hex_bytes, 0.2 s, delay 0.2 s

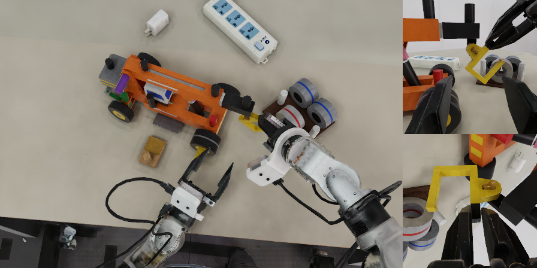R 117 826 305, -37 64 68, -69 -67 26, 9. L 32 852 234, 54 -17 82, 83 1 -55, 48. Camera 935, 0 95 32, 100 0 0

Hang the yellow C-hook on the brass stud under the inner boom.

81A7C88186718018DAFFF80080080080080080069A
